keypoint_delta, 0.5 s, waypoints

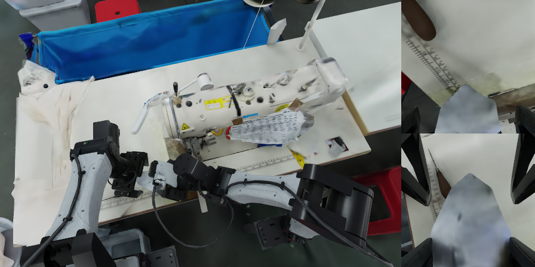R -122 730 136, -80 59 10, 13 1 99, 61. L -178 727 144, 26 97 -2, 14 -2 99, 80. Camera 811, 0 93 37, 100 0 0

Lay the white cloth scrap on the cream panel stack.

R500500500502500516498500483 L502510501499501495503496494
